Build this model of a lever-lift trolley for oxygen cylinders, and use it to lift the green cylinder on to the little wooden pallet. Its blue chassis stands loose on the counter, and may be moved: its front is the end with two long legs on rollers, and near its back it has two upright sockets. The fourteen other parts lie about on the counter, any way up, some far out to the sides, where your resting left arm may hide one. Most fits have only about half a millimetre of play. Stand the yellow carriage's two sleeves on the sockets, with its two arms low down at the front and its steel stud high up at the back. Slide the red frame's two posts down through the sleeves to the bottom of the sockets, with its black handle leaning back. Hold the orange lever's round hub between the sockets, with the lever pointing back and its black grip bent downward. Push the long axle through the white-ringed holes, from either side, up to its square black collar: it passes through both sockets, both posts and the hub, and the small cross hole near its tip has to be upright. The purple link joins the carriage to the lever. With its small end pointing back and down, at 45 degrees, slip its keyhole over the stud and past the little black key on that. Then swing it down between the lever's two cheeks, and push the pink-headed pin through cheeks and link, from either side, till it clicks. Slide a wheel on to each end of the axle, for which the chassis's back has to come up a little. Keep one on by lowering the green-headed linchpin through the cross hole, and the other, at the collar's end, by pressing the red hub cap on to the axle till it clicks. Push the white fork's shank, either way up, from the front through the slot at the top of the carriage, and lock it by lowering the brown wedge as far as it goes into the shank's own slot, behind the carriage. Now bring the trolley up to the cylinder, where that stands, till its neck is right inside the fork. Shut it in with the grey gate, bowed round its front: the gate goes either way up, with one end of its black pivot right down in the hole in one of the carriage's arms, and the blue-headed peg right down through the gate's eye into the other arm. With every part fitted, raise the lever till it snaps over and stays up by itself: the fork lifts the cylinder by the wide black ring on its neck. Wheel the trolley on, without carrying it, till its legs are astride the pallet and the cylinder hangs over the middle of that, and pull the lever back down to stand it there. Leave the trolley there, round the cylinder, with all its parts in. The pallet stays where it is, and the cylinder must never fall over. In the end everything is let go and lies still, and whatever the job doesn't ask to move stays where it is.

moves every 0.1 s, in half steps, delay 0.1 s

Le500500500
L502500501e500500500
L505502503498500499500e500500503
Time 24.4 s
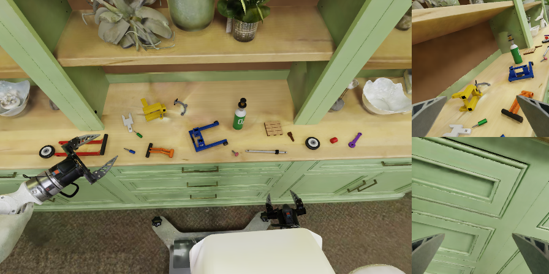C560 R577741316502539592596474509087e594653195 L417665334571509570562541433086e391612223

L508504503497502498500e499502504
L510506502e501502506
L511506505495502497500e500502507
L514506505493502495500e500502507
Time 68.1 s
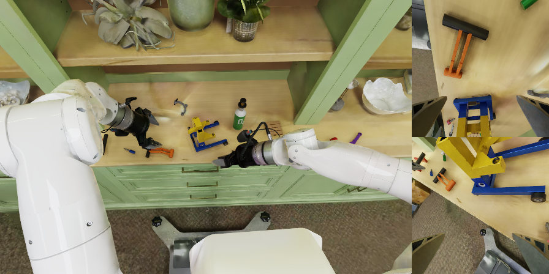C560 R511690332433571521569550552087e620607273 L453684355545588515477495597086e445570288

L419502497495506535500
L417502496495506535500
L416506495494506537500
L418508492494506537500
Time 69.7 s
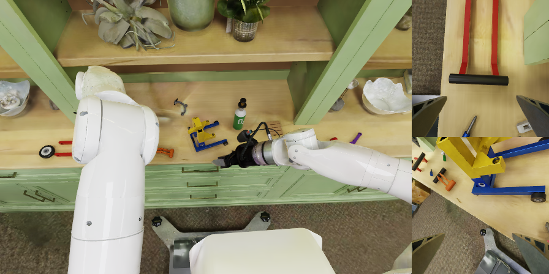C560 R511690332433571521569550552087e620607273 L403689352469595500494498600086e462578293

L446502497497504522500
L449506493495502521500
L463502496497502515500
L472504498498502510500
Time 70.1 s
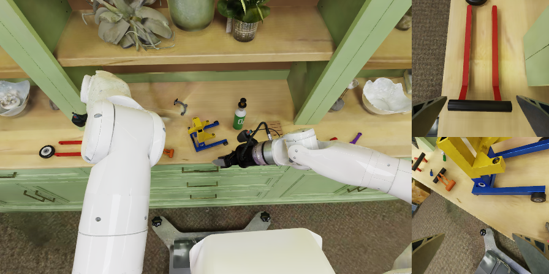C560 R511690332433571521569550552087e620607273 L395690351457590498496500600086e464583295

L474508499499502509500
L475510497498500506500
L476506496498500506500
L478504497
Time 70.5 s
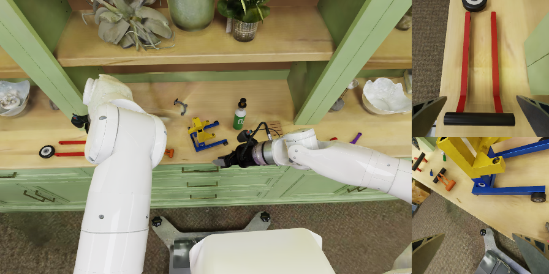C560 R511690332433571521569550552087e620607273 L391692351453588498497501600086e463586295

L480504498499500504500
L478504500501500506500
L480504498500500507500
L485500497
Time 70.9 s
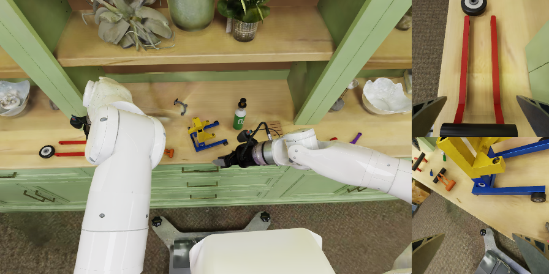C560 R511690332433571521569550552087e620607273 L389694351451587498497501600086e463588296

L491498499
L491494499
L492496497
L492496497
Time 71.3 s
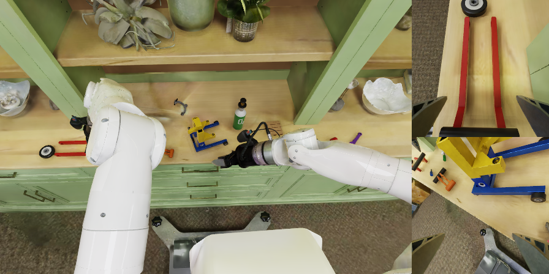C560 R511690332433571521569550552087e620607273 L388694351450587498497501600086e462589296

L492496497
L492496497
L491494499
L493494500
L493494500
L491494499
L491496499
L491496499
L482510497
L475522494
L471524492
L479510495
L482508497
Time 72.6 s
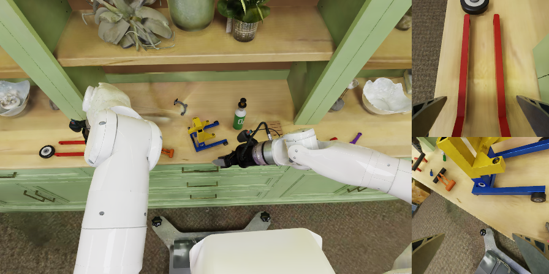C560 R511690332433571521569550552087e620607273 L385699350450587497497501600086e460592296

L483510500
L482512497
L484508499
L487504498
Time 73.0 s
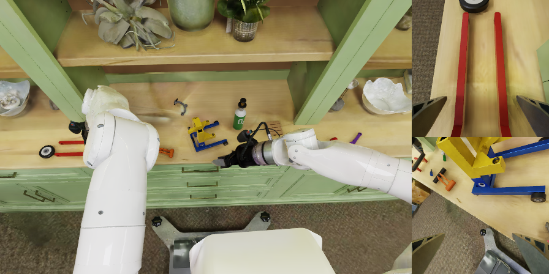C560 R511690332433571521569550552087e620607273 L384701351450587498497501600086e459594296

L487504498
L484506499
L484508499
L487504498499500502460
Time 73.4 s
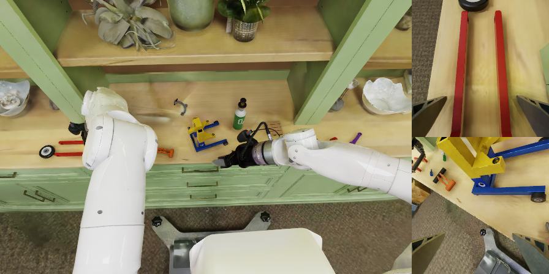C560 R511690332433571521569550552087e620607273 L382703350450587498497501600086e457596297

L491498499500500500460
L494496498500500500460
L494496498500500503460
L494496498500500503460
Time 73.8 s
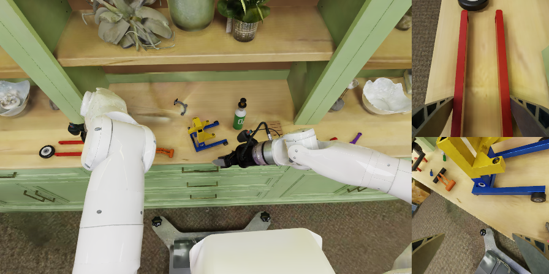C560 R511690332433571521569550552087e620607273 L382704350450587498497501600063e457596297

L494496498499500502460
L494496498
L494496498
L494496498
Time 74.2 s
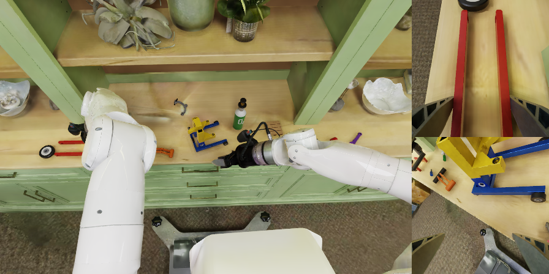C560 R511690332433571521569550552087e620607273 L382703351450587498497501600063e457596297

L494496498
L494496498
L494496498
L494496498
L494496498
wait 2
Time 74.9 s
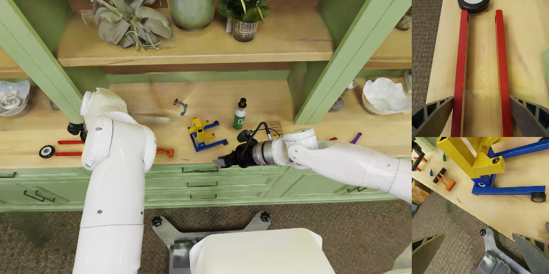C560 R511690332433571521569550552087e620607272 L381703350450586497497501600063e457595296

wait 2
R495478511504500515500 L503470500
R490456525508500530500 L506438499501500498490
R497458529509502528500 L522426500504500491490
R497466525508502523500 L537434492506498485490
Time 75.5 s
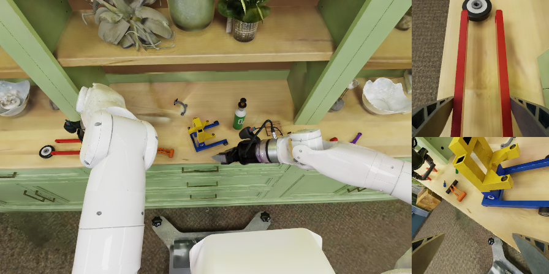C560 R509683335422558524560557555087e622607270 L383694349452588497497501600063e459588296

R495466521507502522500 L545442488505496482490
R501482513504502512500 L556450493505496479490
R502498504 L565456494506496477490
L568458494507498476490
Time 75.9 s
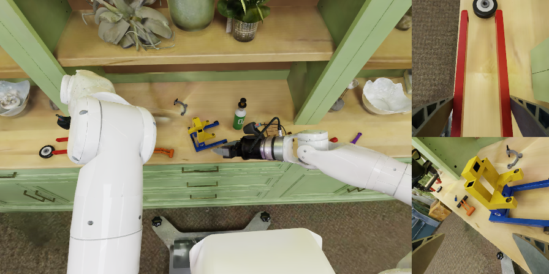C560 R508679338418550527555561556087e622608269 L391685346463593499494499600063e461577293

L569458495506498475490
L568458496506496475490
L566460500506496475490
L566460500506496475490
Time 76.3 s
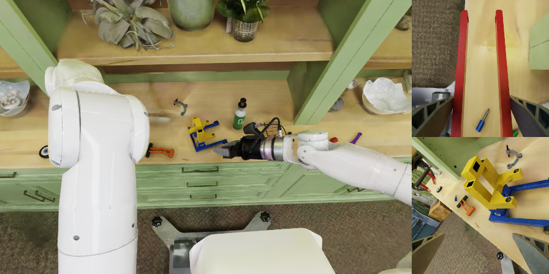C560 R508679338418550527555561556087e622608269 L403676344479598501491497600063e461566288

L569460502507496473490
L567464502507498476490
L567464505507498476490
L571462506507496473490
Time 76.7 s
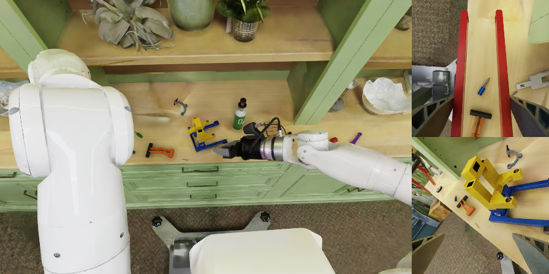C560 R508679338418550527555561557087e622608269 L415668343496600504488495599063e459558283

L566464507506496475490
L566464507506498475490
L572462509507498473490
L566464510506498475490
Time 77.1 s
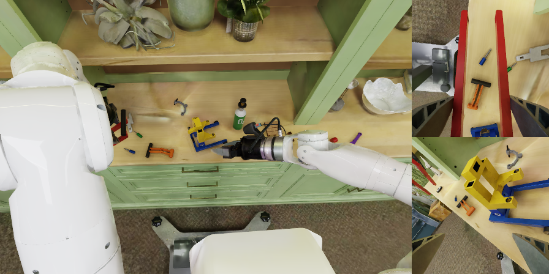C560 R508679338418550527555561557087e622608269 L428661344514599508483495598063e455553278

L566464510506498475490
L571464510507496473490
L566464510507496476490
L566466510506498475490
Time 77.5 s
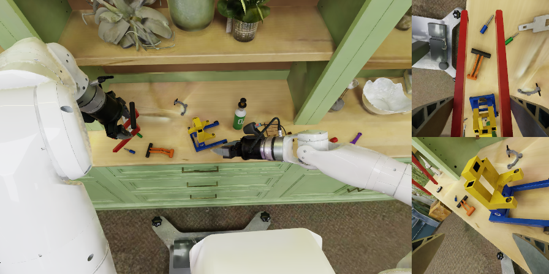C560 R508679338418550527555561557087e622608269 L440654345530594512479494598063e452549274

L570462512507498473490
L565466511506498475490
L567466512506498475490
L571464513507496473490e491494492
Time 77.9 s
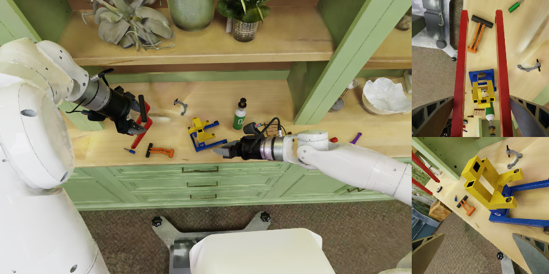C560 R508679338418550527555561557087e622608269 L453647347548586517475495597063e448547271

L564466513506496475490
L564468513504498476490
L571466518506498475490
L567468515506498475490
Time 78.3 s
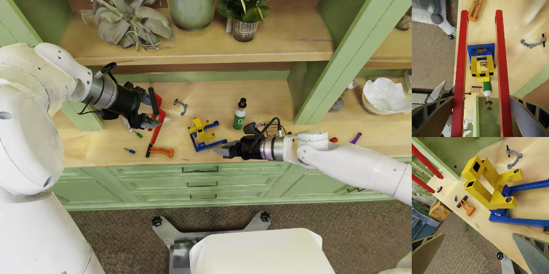C560 R508679338418550527555561557087e622608269 L464641350560577521472496596063e446547270

L565470519506498475490
L569470524507496473490
L566474521504498476490
L561482521504498476490
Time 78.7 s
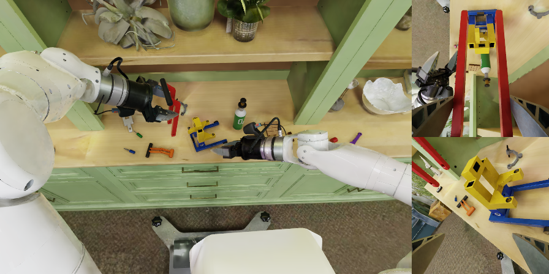C560 R508679338418550527555561557087e622608269 L477635354573564526468498595063e443548270

L559484524506498477490
L551488521504498481490
L545490516501500484490
L529492511502500490490
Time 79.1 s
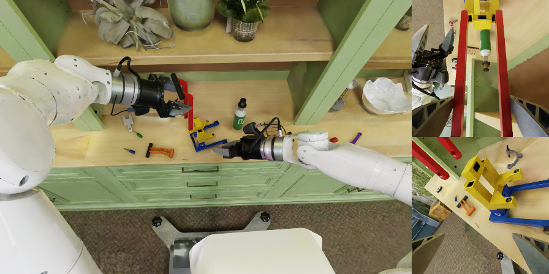C560 R508679338418550527555561557087e622608269 L486633358580553529466500594063e441550272

L517504507
L514512505
L513516502
L513512502501500496490
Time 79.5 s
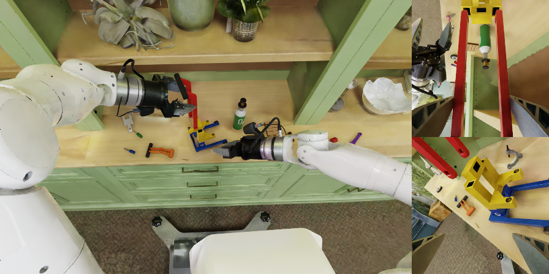C560 R508679338418550527555561557087e622608269 L488635359581551530466500594063e441552273

L513510502
L512510504
L512508504
L512506504
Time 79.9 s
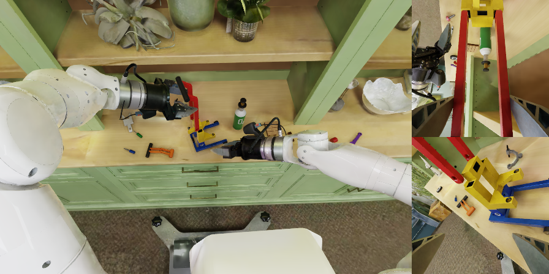C560 R508679338418550527555561557087e622608269 L488638359581551530465500594063e440553275

L510500502
L510498502
L508496503
L509496501
L509494501
L509494501
L509494501
L509494501
L509494501
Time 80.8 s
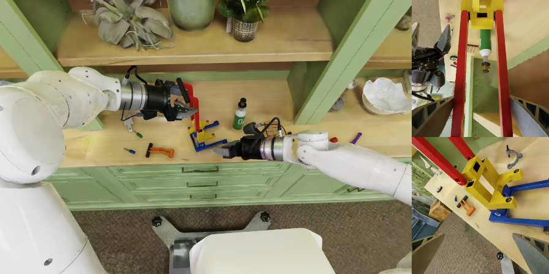C560 R508679338418550527555561557087e622608269 L489639359581550530465500594063e441554275

L506496502
L503498502
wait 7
L503500502501502498490
L505502503501502496490
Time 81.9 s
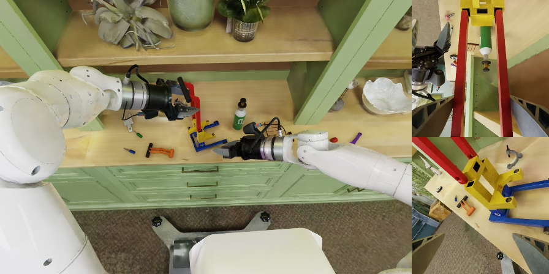C560 R508679338418550527555561557087e622608269 L490638360582550530466500594063e440554275

hold
hold
hold
hold
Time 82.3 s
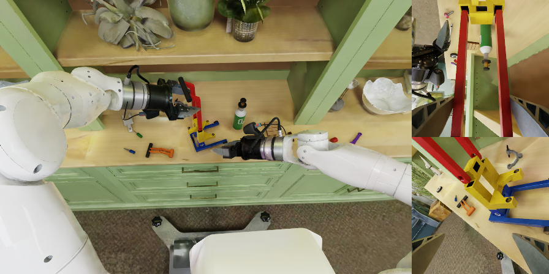C560 R508679338418550527555561557087e622608269 L490639360583548529467501594063e440556276

L500506500
L500512500
L500516500
L500514500
L500514500
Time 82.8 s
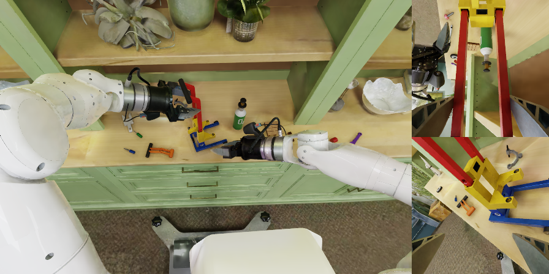C560 R508679338418550527555561557087e622608269 L490641360583548529467501594063e440556277

L500516500
L500512500
L500506500
hold
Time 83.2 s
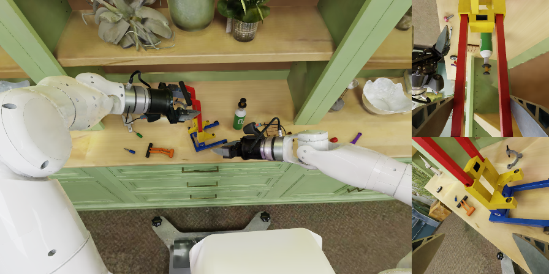C560 R508679338418550527555561557087e622608269 L490643360583548529467501594063e440558278

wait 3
L500522500
L501540498
L501534496
L501528498
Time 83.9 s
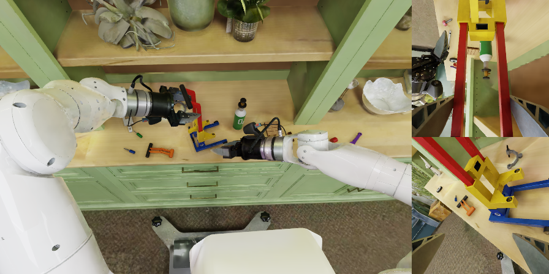C560 R508679338418550527555561557087e622608269 L490648360583548529467501594063e440560280

L500528500
L498528499
L500522500
L500514500
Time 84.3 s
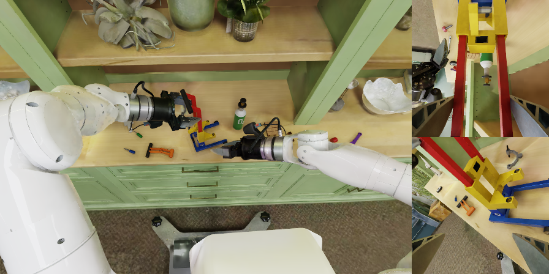C560 R508679338418550527555561557087e622608269 L490652360583548529467500594063e440563282

L500512500
L500512500
L500516500
L500516500
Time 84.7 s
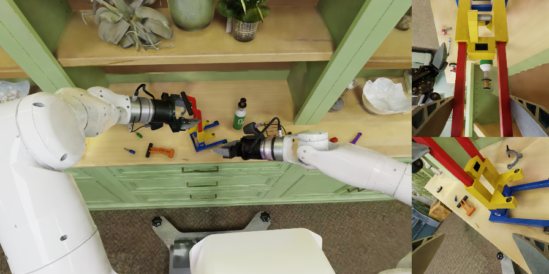C560 R508679338418550527555561557087e622608269 L490655360583548529467500594063e440565283

L500512500
L500504500
hold
hold
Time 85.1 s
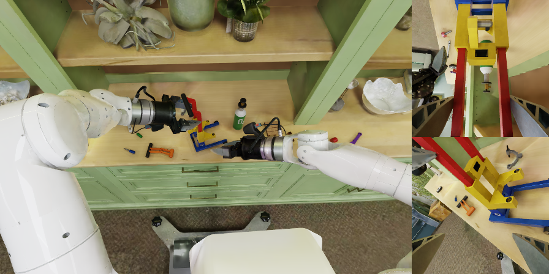C560 R508679338418550527555561557087e622608269 L490657360583548529467501594063e440566284

hold
L500508500
L500516500
L500520497
L500520497
L500520500
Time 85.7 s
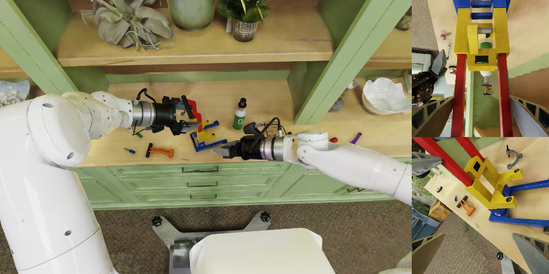C560 R508679338418550527555561557087e622608269 L490659360583548529467500594063e440567285

L500522500
L500520500
L500520500
L501512498
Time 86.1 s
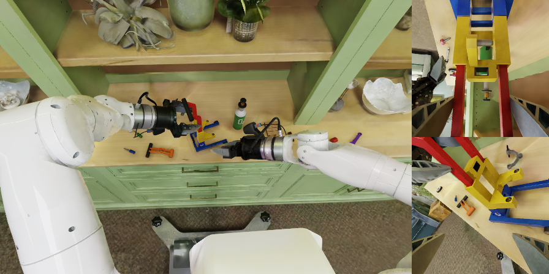C560 R508679338418550527555561557087e622608269 L490663360583548529467501594063e440570286

L501510498e487506498
L500512500e484508499
L498512499
L498514499
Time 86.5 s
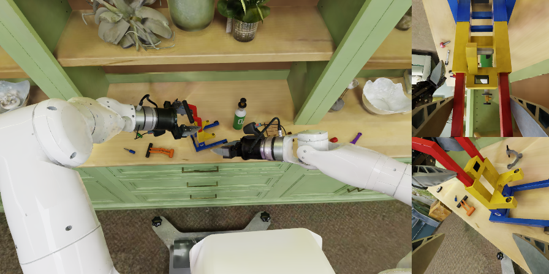C560 R508679338418550527555561557087e622608269 L491666360583548529467500594063e438572286

L500514500
L500510500
L500504500
L498504499
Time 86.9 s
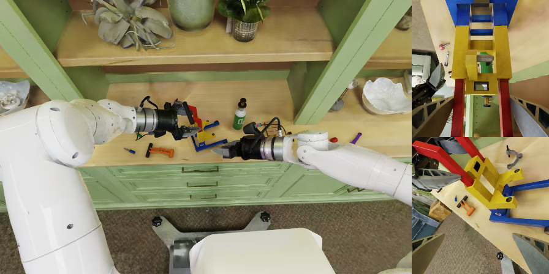C560 R508679338418550527555561557087e622608269 L491667360583548529467500594063e438573287

L498504499
L498504499
L498504499
L498504499
L498504499
L498504499
L497504498
L497504498
L497504498
L497504498
L498504499
L498504499499500502514
L498504499499500502508
L498504499499500502505
hold
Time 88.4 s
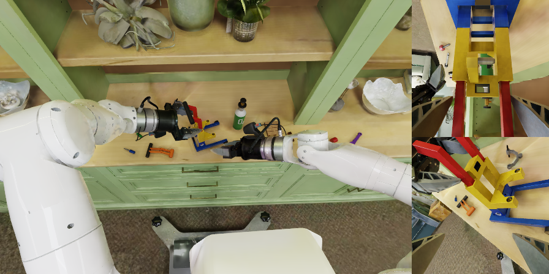C560 R508679338418550527555561557087e622608269 L491668360583548529467501594070e438573287

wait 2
L486492495
L479486492
L481488496
L483488496
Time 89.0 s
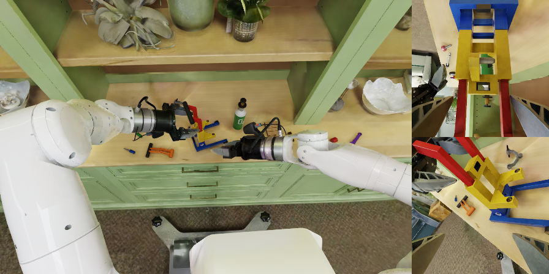C560 R508679338418550527555561557087e622608269 L489667359583549529467501594070e437572286

L482488495
L481488496
L485490497e479496488
L486490495e478496487
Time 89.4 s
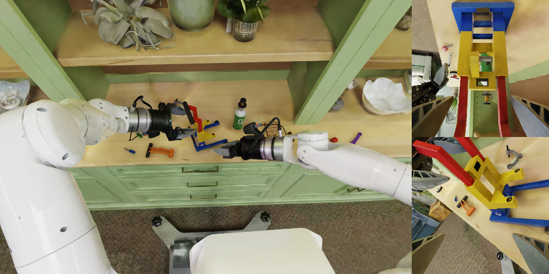C560 R508679338418550527555561557087e622608269 L485666358582549528467501594070e436571285

L491484499
L496484499
L498490499
L500494500
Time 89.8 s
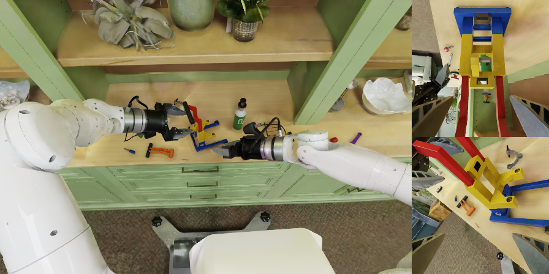C560 R508679338418550527555561557087e622608269 L483664357582549529466501594070e433571283

L500496500
L502496501
L502496501
L502496501
L502496501
L502496501
L502496501
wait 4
R529504503506492495460 L476510496500506507510
R560508505513482492460 L452524491499514516510
R554508513510488492461 L455524495499508516506
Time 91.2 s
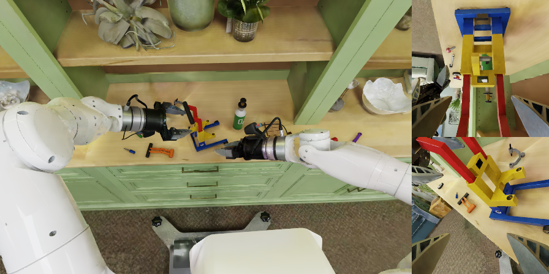C560 R511679337417550524553558562063e623608268 L481664357582551526471499596076e432571283

R554510513508490491480 L451528493499508516500
R563510507514482490492 L442532489498514520500
R569512514514486490500 L442532492498512520500
R566510514514486490500 L444532490496512519500
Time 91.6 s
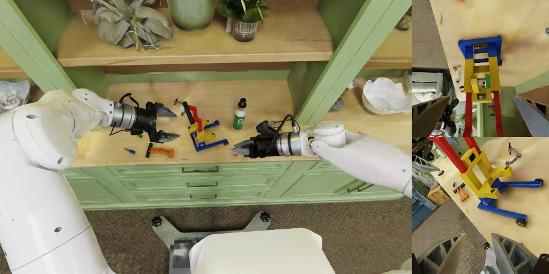C560 R525682339418554519548548573034e624606266 L471669355577562518480496598079e432573285

R568510511514482490500 L439534489496514519500
R564508513511486491500 L442532492499512519500
R566510514512486489500e502506494 L442532489498512520500
R570510512515482489500e501508496 L439534487497514522500
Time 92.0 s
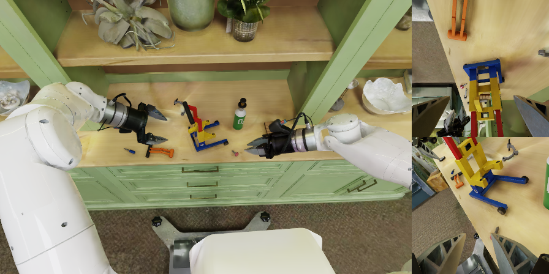C560 R537684340420559513541537584034e625605266 L460674354569571510490496599079e432577286

R563508515515486493500 L445532491497512518500
R564510513513484492500 L445534488496514519500
R569512509514482490500 L439536487497516522500
R562510512514486490500 L444532490499512519500e493522503
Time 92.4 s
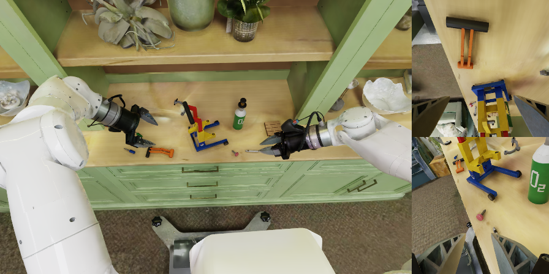C560 R549686342422562509532527591034e624606266 L451679352561579503500496600079e433581288

R562510512514484490500 L445534488499512519500e491524503
R568510511514482490500 L446534489499514519500
R562510512512486489500 L457530492497514518500
R555512509511486491500 L474534492496508512500
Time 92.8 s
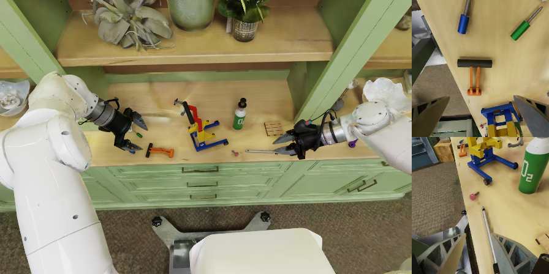C560 R562688343425566506521515596034e624605268 L440685350550587497510498599079e432586289

R546510508510486492500 L484536491499506509500
R543510508509490494500 L488534489498504506500
R535508505508492496500 L490528490498504506500
R529508503506494495500 L490524493498504506500
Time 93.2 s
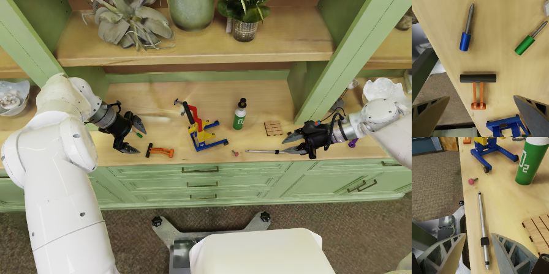C560 R571689345428569504513507599034e622606269 L438690349545589495514499599079e433589290

R518512503503494495500 L492514494
R508514503502494497500 L493508495e491504496
R503516502502496497500 L493506495e487502494
R506516499502496497500 L503500502
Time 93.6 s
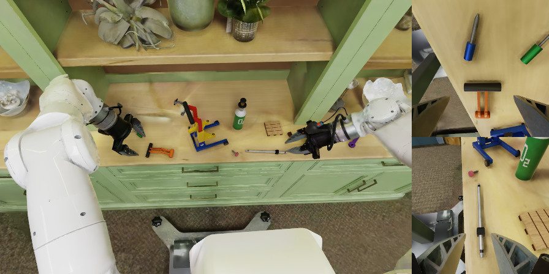C560 R574692346430571503508503600034e621606271 L436693348543590493516500599079e433590290

R506516502504496498500
R506516502
R504514501501498498500
R503508500
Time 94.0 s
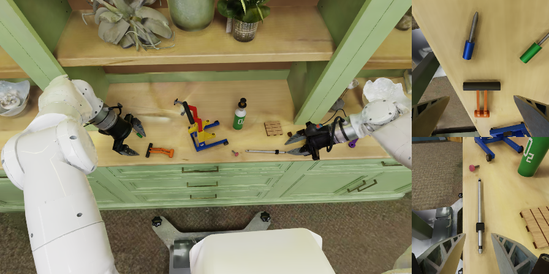C560 R575694346431572503506501600034e620607272 L437693349543590493516500599079e432590290

hold
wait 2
R489514502 L508516499
R478524504 L514530498
R474526502 L516536491
